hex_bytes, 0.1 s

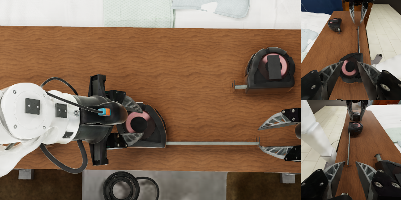R 210 810 81, -71 70 -2, -2 0 100, 36. L -31 794 109, 67 75 3, 4 0 -100, 36. Camera 860, -1 98 19, 100 1 0

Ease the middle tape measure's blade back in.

7F98018108008008008BB7F680180B8008008008BA
